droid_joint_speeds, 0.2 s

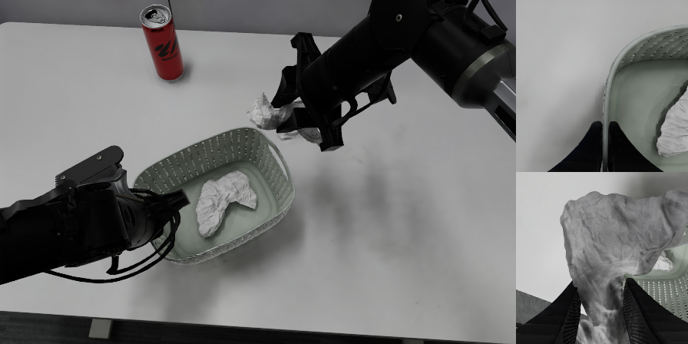R joints 29 106 -94 24 65 89, 342 -24 215, 7 49 -87, -92 -30 -25, 27. L joints -51 78 -41 26 48 -96, 212 158 123, 34 5 -94, 51 -85 14, 3. Camera 24 -12 678, 45 3 -89, 8 -100 0

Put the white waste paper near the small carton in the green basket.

[0.58, 0.39, -0.46, -0.16, -0.02, 1.21, 1.00, 0.00, 0.00, 0.00, 0.00, 0.00, 0.00, 1.00]
